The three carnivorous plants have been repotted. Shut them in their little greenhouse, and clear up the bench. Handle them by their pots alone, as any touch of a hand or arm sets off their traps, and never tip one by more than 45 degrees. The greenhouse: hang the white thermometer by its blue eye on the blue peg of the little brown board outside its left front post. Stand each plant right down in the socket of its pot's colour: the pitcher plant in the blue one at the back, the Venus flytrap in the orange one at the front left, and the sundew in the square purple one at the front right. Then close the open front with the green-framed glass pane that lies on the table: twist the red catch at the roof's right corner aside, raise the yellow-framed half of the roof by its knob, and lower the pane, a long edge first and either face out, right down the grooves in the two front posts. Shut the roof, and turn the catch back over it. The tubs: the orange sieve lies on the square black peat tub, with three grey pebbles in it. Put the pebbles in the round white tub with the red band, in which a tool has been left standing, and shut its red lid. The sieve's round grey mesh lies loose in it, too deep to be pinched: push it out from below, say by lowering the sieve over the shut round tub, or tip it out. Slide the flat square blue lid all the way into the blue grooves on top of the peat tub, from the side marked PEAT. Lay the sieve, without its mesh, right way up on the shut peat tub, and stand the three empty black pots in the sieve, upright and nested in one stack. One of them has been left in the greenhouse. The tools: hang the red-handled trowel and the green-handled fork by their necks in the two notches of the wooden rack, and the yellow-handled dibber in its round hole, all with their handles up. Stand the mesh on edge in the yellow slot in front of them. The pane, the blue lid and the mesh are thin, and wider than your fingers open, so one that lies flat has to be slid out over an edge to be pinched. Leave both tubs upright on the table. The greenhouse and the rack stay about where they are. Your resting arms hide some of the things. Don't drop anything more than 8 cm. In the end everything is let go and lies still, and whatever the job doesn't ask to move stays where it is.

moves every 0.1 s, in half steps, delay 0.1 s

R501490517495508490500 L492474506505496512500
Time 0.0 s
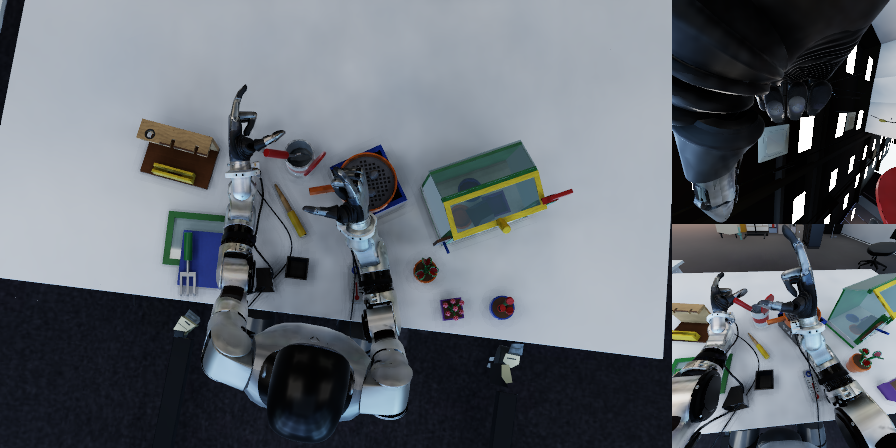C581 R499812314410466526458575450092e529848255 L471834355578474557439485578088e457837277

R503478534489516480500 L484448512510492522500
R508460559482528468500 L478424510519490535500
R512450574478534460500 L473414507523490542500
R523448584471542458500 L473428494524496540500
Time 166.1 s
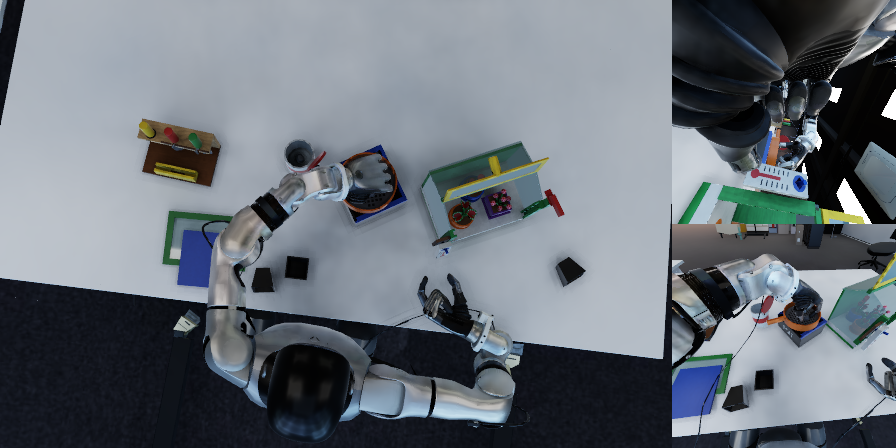C581 R555849275490493599600498510037e573819222 L523845317507599488593498537020e463811288

L500500500502500501494
L498500499500500500494
L500500500500500500494
hold
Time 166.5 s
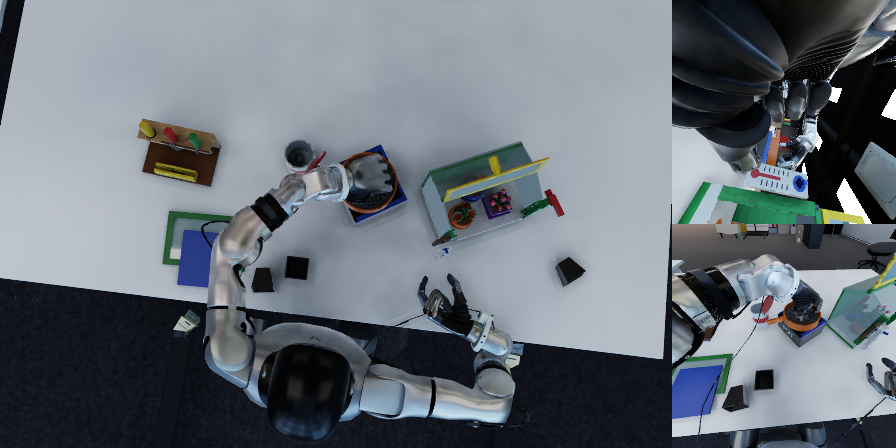C581 R555849275490493599600498510037e573819222 L523845317507599488593498537018e463811288

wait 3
L500478500
L501456498
L490438505502494499490
L484432512503488497490
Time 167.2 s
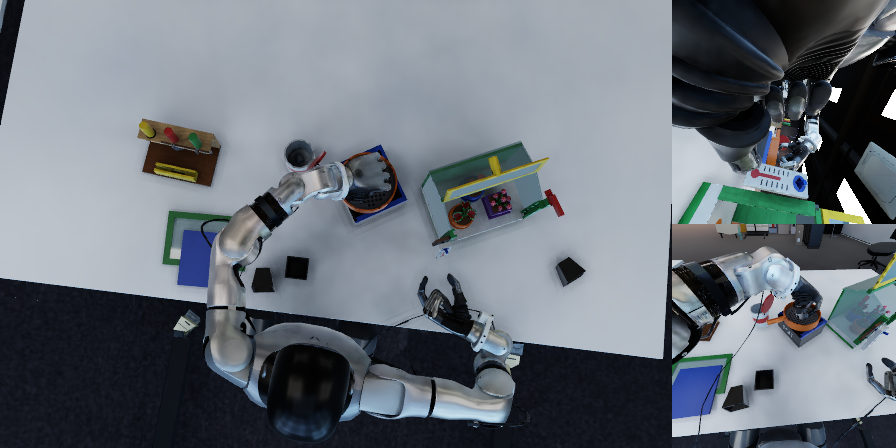C581 R555849275490493599600498510037e573819222 L522842318504599489593500538018e462809288

L453426532504478495490
L433418545503472490490
L415428556500470487490
L416442553496474486490
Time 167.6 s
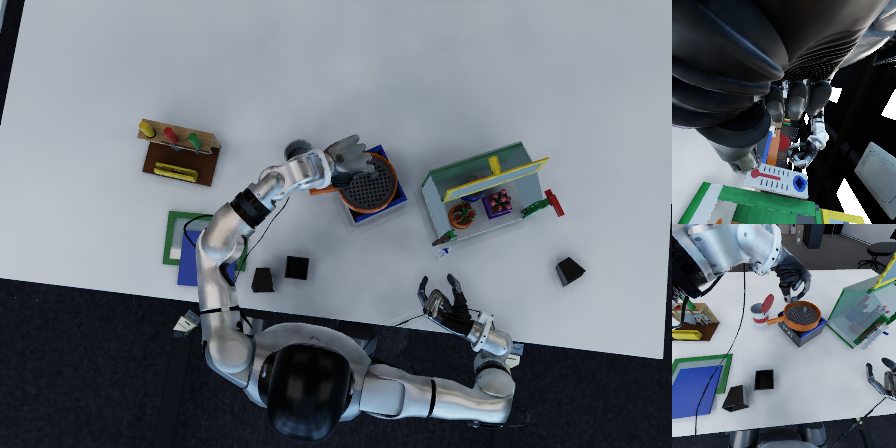C581 R555849275490493599600498510037e573819222 L512830324507599491586498551018e456804288

L423470549492478485490
L424490547491476487490
L433520537489474488490
L437540532486470490490
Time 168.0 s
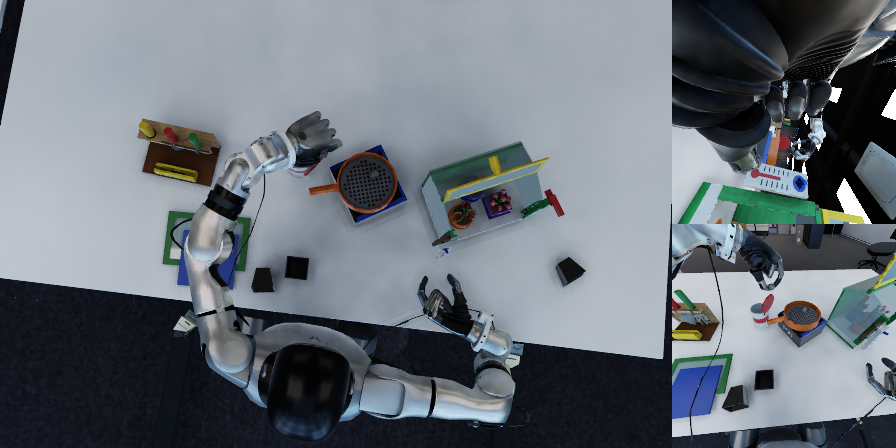C581 R555849275490493599600498510037e573819222 L498827333514598488577497563018e451804287

L454552522486472492490
L466552517490472493490
L480546511493480494490
L490540505499490498490
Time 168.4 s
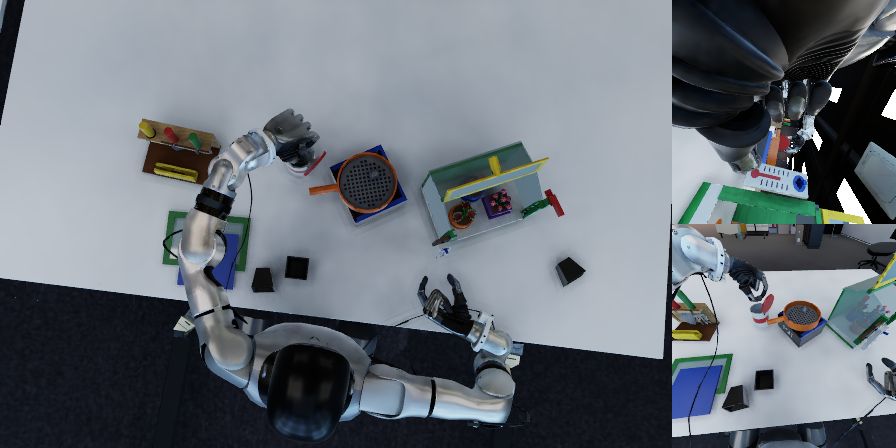C581 R555849275490493599600498510037e573819222 L489837336520596482565501576018e448808286

L499532504
L499528502
L499514502
L499504502
